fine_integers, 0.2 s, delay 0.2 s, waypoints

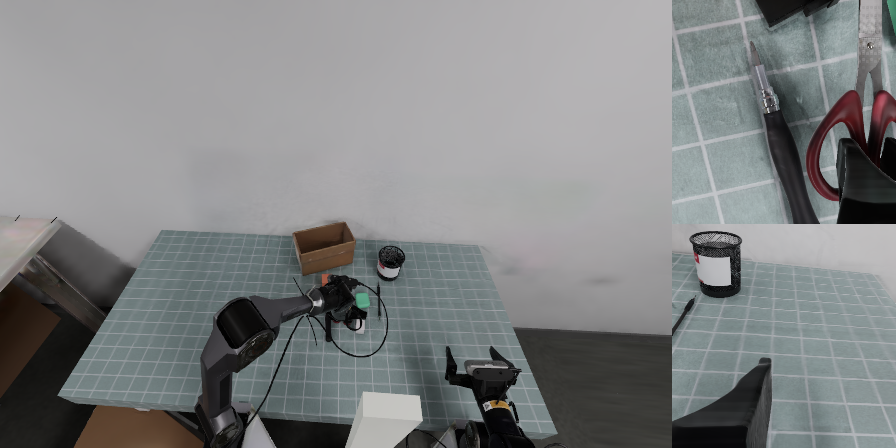R 178 -289 143, 95 0 -32, 4 -99 10, 100. L 298 34 47, 25 -6 -97, -17 -99 2, 16. Camera -129 48 896, 69 3 -72, 6 -100 3
17760,-28888,14310,25017,1356,17944,9980,29820,3407,4723,30629,-2565,3918,1628

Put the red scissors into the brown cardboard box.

17761,-28888,14313,25016,1357,17945,9980,30272,2873,6419,30310,-2311,4306,0
